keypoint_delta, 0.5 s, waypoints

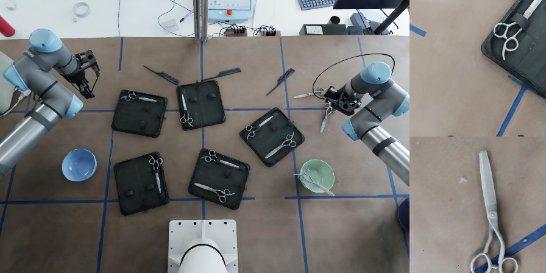R 593 1013 466, 5 100 8, -84 0 54, 67. L -479 930 492, 0 100 0, 46 0 -89, 72. Camera 1041, 1 96 29, 100 -1 0

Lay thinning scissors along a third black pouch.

R497516496497501503505501498 L500500500502500496498500504
